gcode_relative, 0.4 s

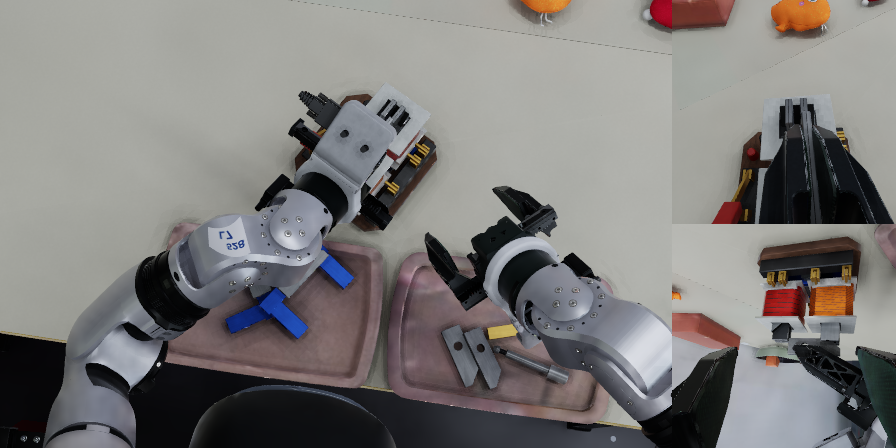R 301 -103 140, 59 41 -69, -66 75 -12, 68. L 379 -17 114, 79 -40 -47, -48 -87 -8, 5. Camera 84 -18 916, 24 3 -97, 14 -99 0

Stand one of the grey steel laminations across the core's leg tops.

T1 G91 G1 X0.0 Y0.0 Z0.0 A0.0 B0.0 C0.0 S67.7
T2 G91 G1 X1.0 Y1.2 Z-2.8 A-2.3 B1.4 C0.3 S0.0
